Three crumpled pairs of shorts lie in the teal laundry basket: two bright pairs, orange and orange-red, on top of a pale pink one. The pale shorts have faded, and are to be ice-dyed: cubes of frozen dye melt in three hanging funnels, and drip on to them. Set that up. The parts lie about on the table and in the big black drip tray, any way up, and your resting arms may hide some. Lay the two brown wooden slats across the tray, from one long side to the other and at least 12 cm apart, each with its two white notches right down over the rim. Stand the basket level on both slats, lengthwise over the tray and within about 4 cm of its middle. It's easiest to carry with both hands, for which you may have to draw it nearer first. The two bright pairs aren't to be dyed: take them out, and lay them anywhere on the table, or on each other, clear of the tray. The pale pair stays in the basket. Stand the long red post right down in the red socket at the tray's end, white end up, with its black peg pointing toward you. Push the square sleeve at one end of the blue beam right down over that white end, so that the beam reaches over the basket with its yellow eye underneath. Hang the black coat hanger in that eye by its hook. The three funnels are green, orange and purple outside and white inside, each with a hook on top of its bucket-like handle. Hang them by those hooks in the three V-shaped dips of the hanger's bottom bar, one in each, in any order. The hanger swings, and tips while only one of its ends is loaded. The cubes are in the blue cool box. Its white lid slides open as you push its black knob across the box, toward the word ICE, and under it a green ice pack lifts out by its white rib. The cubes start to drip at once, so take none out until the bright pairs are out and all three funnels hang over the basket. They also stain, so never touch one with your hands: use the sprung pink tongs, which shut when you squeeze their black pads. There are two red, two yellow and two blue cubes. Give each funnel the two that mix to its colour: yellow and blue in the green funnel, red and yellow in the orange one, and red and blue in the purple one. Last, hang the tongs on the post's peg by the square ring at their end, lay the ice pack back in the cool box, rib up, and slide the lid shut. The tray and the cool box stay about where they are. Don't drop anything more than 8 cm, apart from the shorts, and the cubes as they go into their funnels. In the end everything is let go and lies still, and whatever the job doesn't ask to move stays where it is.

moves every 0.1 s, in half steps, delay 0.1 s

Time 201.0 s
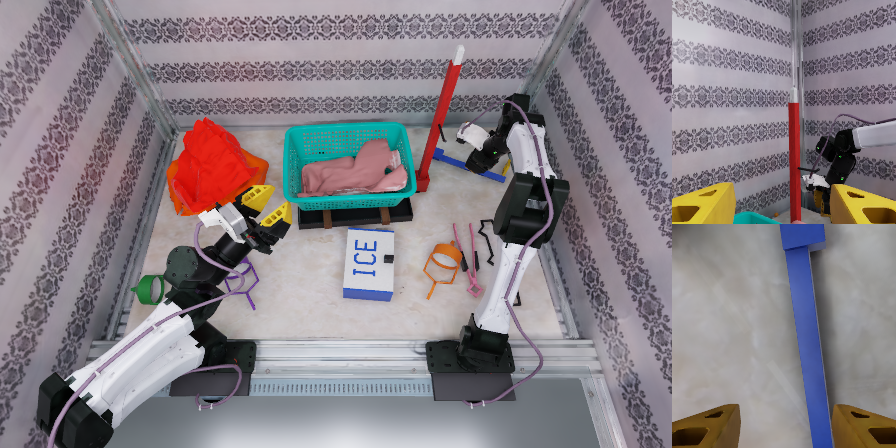C560 R599710427485592537554476581039 L477639348568460561567501426041

R503492556518484490500
R503492556518486491500
R502492559518486491500
R502494559518486491500
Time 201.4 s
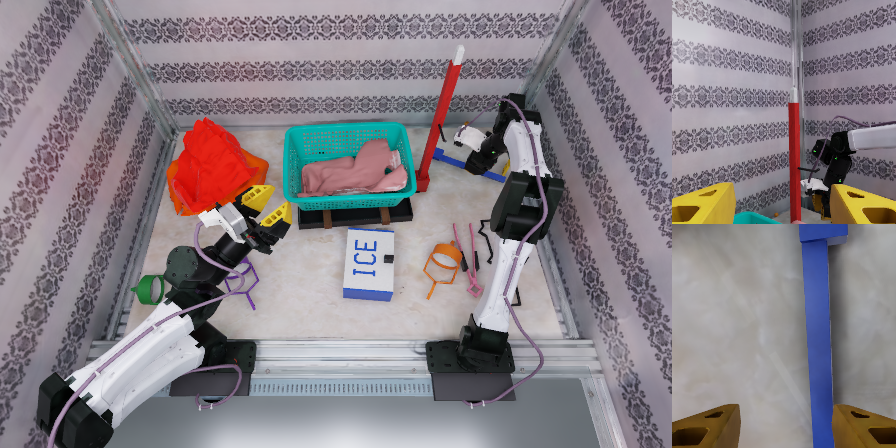C560 R598713427485594532548479585039 L477639348568460561567501426041

R500498559518486491500
R501498557519488493500
R504492558521490495500
R504486558524492496500
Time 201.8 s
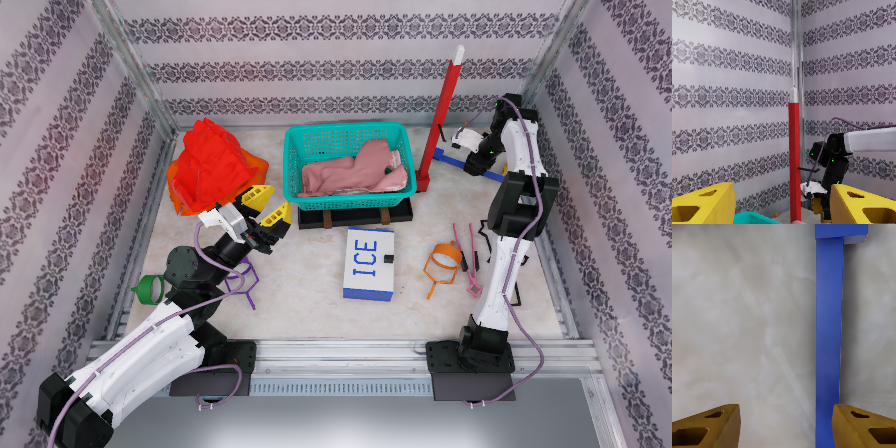C560 R598716427485595527544482588039 L477639348568460561567501426041

R504480560526494495500
R505480562528494494500
R506480564528496494500
R506480564528496496500
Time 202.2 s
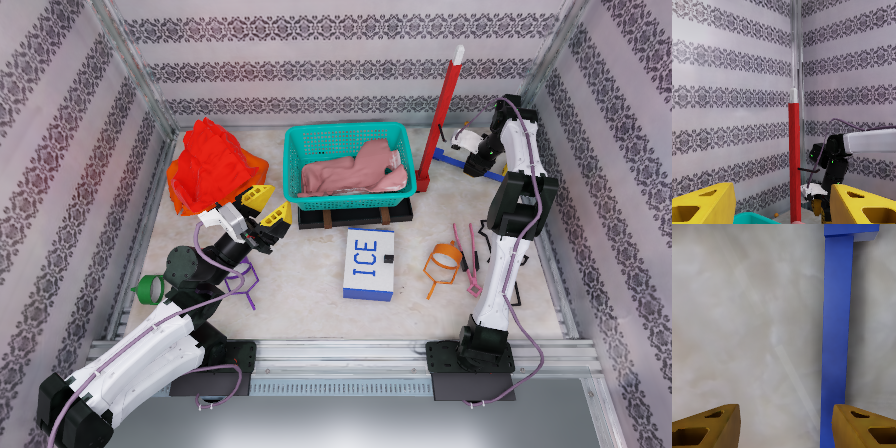C560 R598716426485595526543482588039 L477639348568459561567501426041

R504482560527496497500
R504486552524496496500
R503486545520498497500
R503488537518498498500
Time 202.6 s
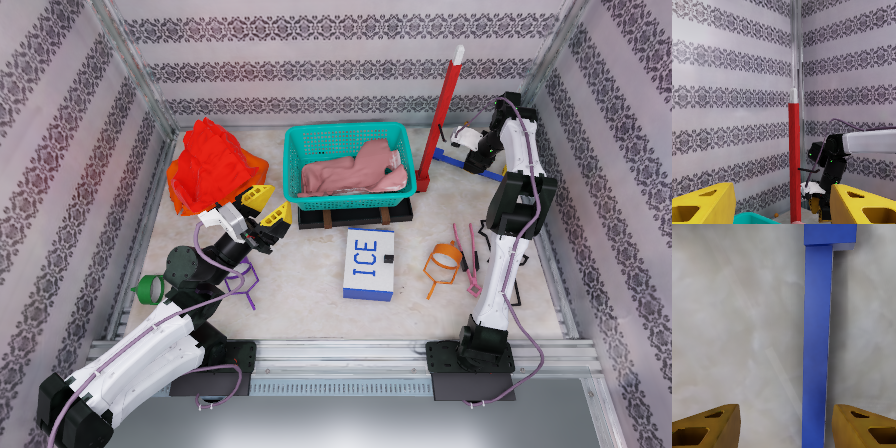C560 R598715430486594531542477588039 L477639348568459561567501426041

R504490530515500499500
R503492520511500500500
R501496510
hold
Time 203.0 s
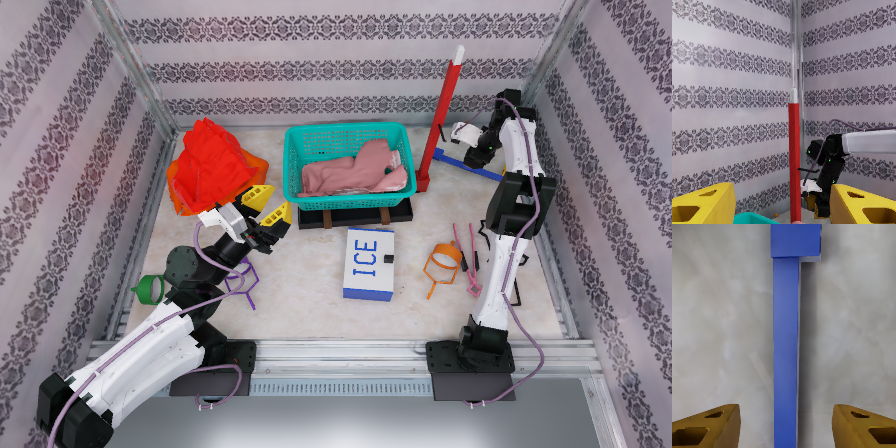C560 R598713434487592537541471586039 L477639348568459561567501426041

hold
R498502494
R500504494
R500504494
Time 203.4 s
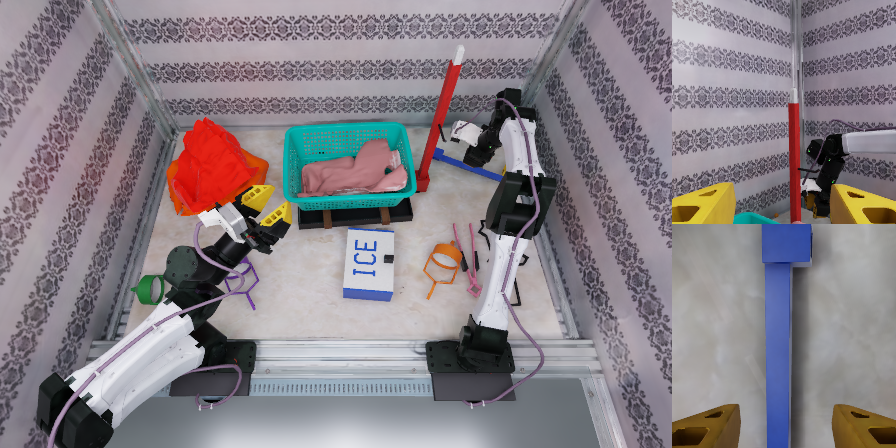C560 R598713434487592538541470586039 L477639348568459561567501426041

R500502494
R501500496
R501498496
R501496497
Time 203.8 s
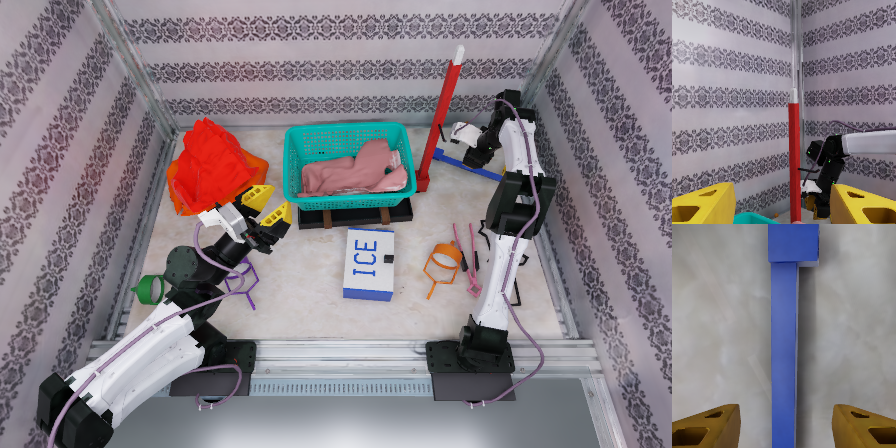C560 R598714434486592537541471587039 L477639348568459561567501426041

R499494498
R500492500
R500494500
R500516511498500501500
R497538520
R494558530496502501500
R494576530494502502500
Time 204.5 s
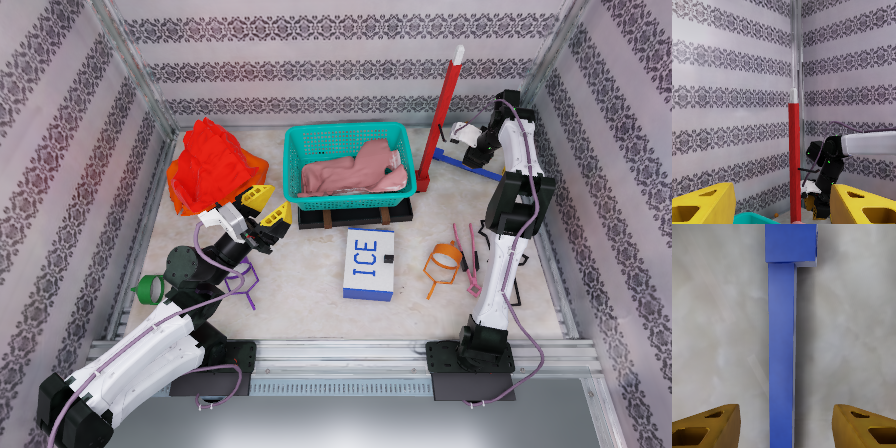C560 R598716435486592537541472587039 L477639348568459561567501426041

R490572531
R489556529498502501500
R492530526
R493524528
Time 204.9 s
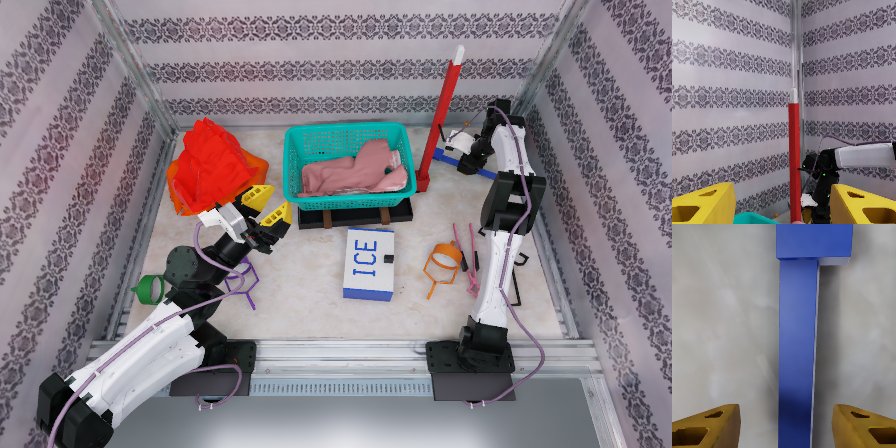C560 R597727438485593533540475588039 L477639348568459561567501426041

R495526523
R495532523
R494532519
R493530517
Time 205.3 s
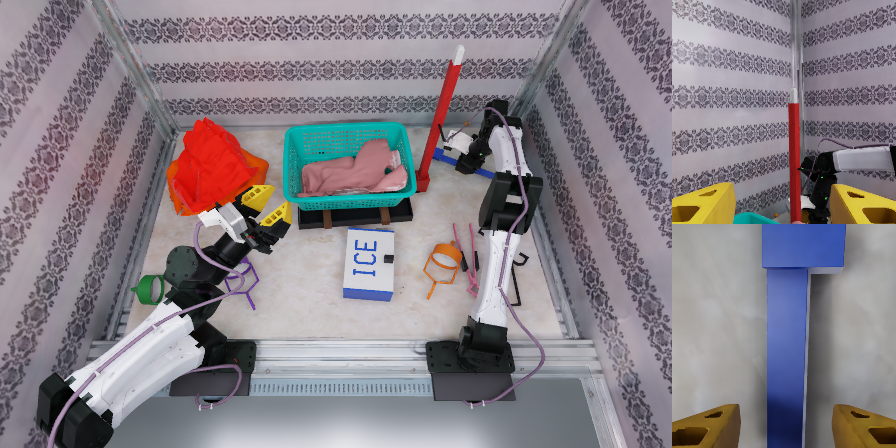C560 R597728439485593534540475588039 L477639348568459561567501426041

R494524519
R494526519
R497528520
R496530518
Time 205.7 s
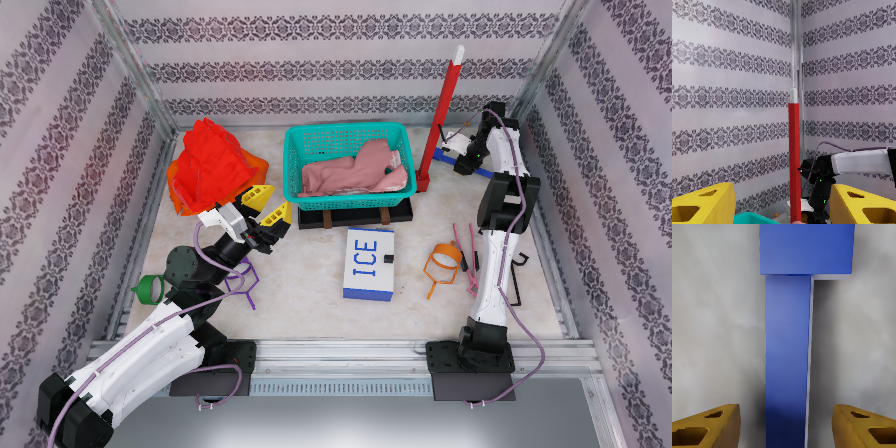C560 R596731440485593534540474588039 L477639348568459561567501426041

R497524516
R496518512
R496514512
R498514511
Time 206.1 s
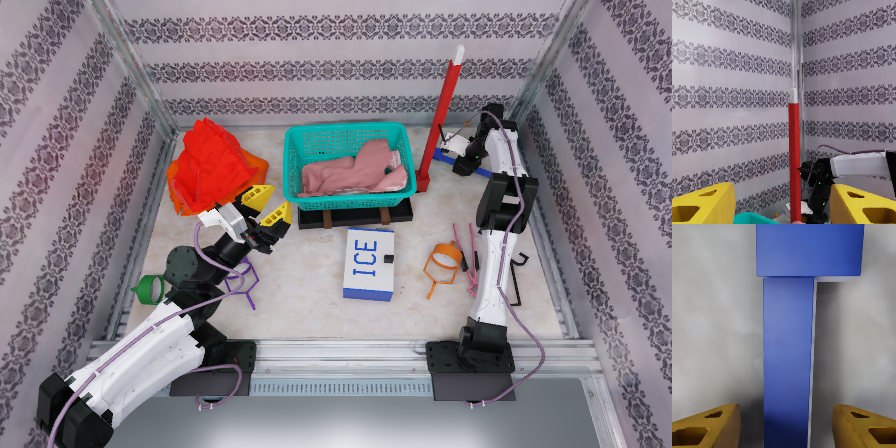C560 R596732441485593534540474588039 L477639348568459561567501426041

R498514511
R497514510
R499512509
R499508504
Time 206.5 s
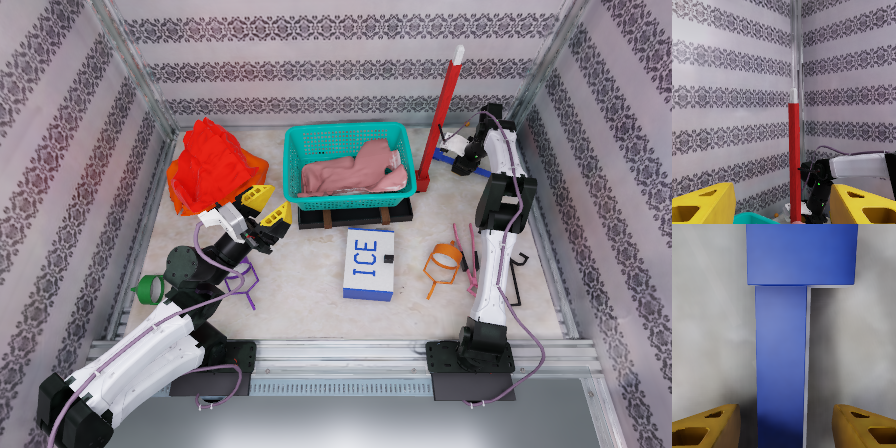C560 R595734442485593534541474587039 L477639348568459561567501426041

R503504503
R504504499
R504502499
R504502499
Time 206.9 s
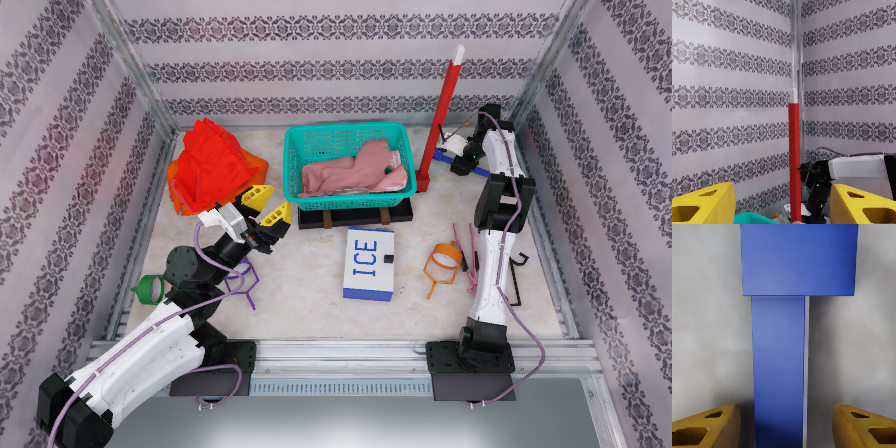C560 R595734442485593535542474587039 L477639348568459561567501426041

R504502499
R504502499
R504502499
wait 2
R502502499497498499462
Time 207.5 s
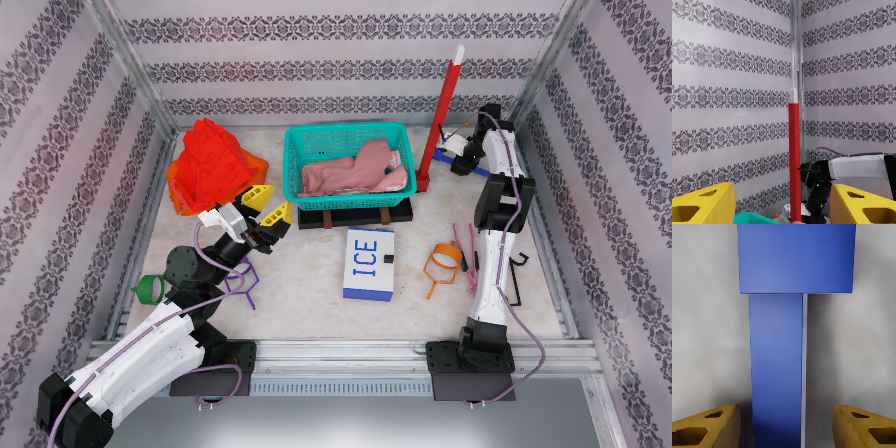C560 R595734442485593535542474587039 L477639348568459561567501426041

R500502500497498499462
R499502496498498501482
R495502487496498501481
R495502487494498502481
